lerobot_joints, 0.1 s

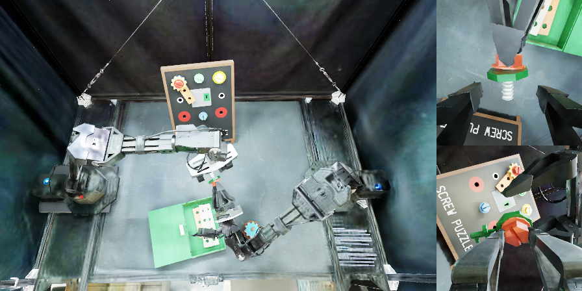R joints 33 37 8 -93 106 61, -45 -19 182, 89 40 23, -9 -34 94, 23. L joints 0 28 -33 1 100 -119, -10 -3 193, 2 7 -100, -46 89 6, 58. Camera -286 -20 962, 44 -1 -90, -1 -100 0
{"right_j1.pos": 32.7, "right_j2.pos": 37.2, "right_j3.pos": 8.5, "right_j4.pos": -93.0, "right_j5.pos": 106.2, "right_j6.pos": 60.7, "right_grip.pos": 39, "left_j1.pos": -0.3, "left_j2.pos": 27.6, "left_j3.pos": -32.9, "left_j4.pos": 1.1, "left_j5.pos": 99.5, "left_j6.pos": -118.6, "left_grip.pos": 98}

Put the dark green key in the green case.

{"right_j1.pos": 32.7, "right_j2.pos": 37.2, "right_j3.pos": 8.5, "right_j4.pos": -93.0, "right_j5.pos": 106.2, "right_j6.pos": 60.7, "right_grip.pos": 0, "left_j1.pos": -1.3, "left_j2.pos": 30.0, "left_j3.pos": -35.1, "left_j4.pos": 0.7, "left_j5.pos": 100.7, "left_j6.pos": -118.7, "left_grip.pos": 98}
